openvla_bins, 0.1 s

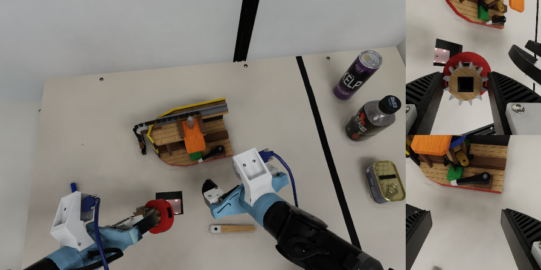R 58 94 624, -35 -22 91, 90 -35 26, 80. L -121 166 548, 47 -17 87, 79 -36 -50, 48. Camera 710, 0 -39 -92

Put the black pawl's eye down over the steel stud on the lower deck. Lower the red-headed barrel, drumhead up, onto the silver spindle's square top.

131 131 118 125 123 137 225 131 124 126 130 135 119 11
